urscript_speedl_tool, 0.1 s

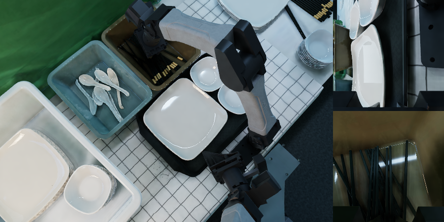R -44 750 421, -19 93 32, 86 0 50, 25. L 136 746 43, -24 56 79, 40 80 -45, 30. Camera 778, 1 97 26, 100 -1 0

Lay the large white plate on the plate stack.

speedl(in_tool([0.008, -0.003, -0.090, 0.01, 0.03, 0.00]), a=5) # right
rq_move(169) # right
speedl(in_tool([-0.023, -0.035, 0.043, 0.00, 0.00, 0.00]), a=5) # left
rq_move(151) # left
